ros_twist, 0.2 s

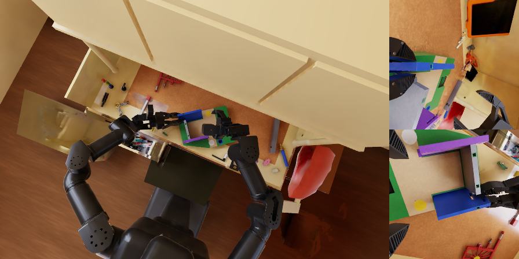R 588 14 140, 12 42 -90, 89 35 28, 93. L 558 184 64, 49 -84 -25, -76 -55 35, 21. Camera 413 46 1126, 11 4 -99, 38 -93 0

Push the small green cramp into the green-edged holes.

right_twist: {linear: {x: 0.000, y: 0.000, z: 0.000}, angular: {x: 0.00, y: 0.00, z: 0.00}}
right_gripper: {position: 0.094}
left_twist: {linear: {x: -0.030, y: 0.046, z: 0.011}, angular: {x: 0.00, y: 0.00, z: 0.00}}
left_gripper: {position: 0.022}
